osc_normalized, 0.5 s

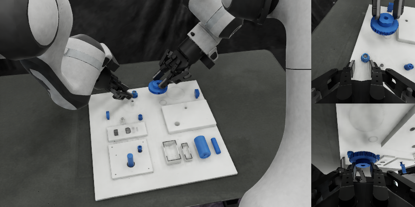R 577 -144 86, -20 76 -62, -97 -26 0, 30. L 600 -28 34, 16 -61 -77, -97 -25 0, 31. Camera -107 9 720, 67 -13 -73, -19 -98 0

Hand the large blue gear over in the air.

[0.000, -0.006, -0.002, -0.001, -0.001, -0.004, 1.00, -0.134, -0.145, 0.171, -0.013, -0.017, -0.001, -0.77]
